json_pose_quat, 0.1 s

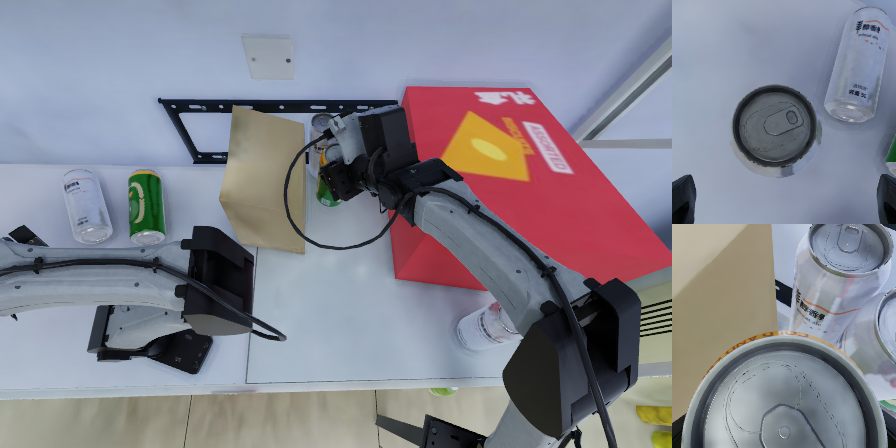R 385 91 163, 43 59 -69, 81 -58 1, 66. L 18 483 193, 29 59 -75, 91 -42 2, 92. Camera 7 0 693, 44 9 -89, 32 -95 6
{"right": {"position": [0.385, 0.091, 0.163], "rotation": [0.179, -0.816, -0.422, -0.353], "gripper": 0.066}, "left": {"position": [0.018, 0.483, 0.193], "rotation": [0.182, -0.787, -0.506, -0.304], "gripper": 0.092}}

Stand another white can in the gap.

{"right": {"position": [0.386, 0.116, 0.130], "rotation": [0.206, -0.815, -0.423, -0.338], "gripper": 0.025}, "left": {"position": [0.015, 0.499, 0.169], "rotation": [0.187, -0.780, -0.524, -0.288]}}
